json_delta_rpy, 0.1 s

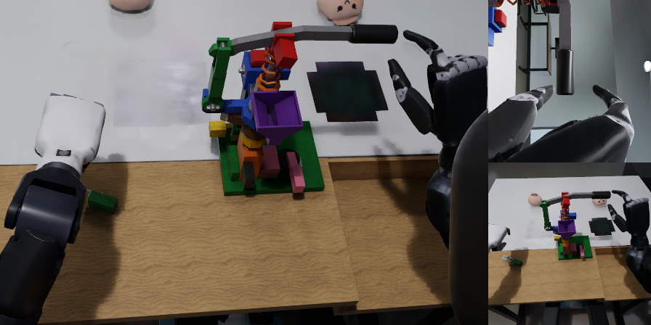R 481 -111 351, 84 54 4, -4 -2 100, 44, tips -3 91 170, -5 152 186, -16 93 120, -33 96 122, -55 97 120. L 486 287 161, 37 6 -93, 90 -26 34, 36, tips 0 108 159, -1 167 168, 8 104 106, 27 105 107, 46 109 110. Camera 3 195 849, 53 -16 -83, -9 -99 13

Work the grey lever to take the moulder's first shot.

{"right": {"position": {"x": 0.0, "y": -1.1, "z": 2.1}, "grip": 0.58}, "left": {"grip": 0.47}}
